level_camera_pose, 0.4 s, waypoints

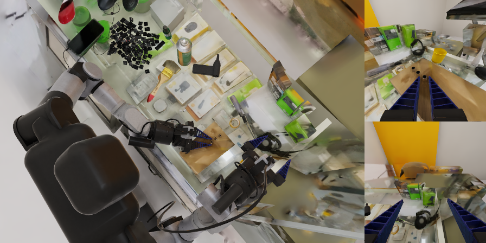R 307 1093 126, 73 24 64, 67 -1 -75, 103. L 104 1305 181, 96 24 -15, -15 0 -99, 22. Camera 1379, 0 98 20, 100 0 0
R577773282573524564567499425103 L526826295596524485485500401022

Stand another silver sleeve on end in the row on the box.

L522821298592537486484501401022
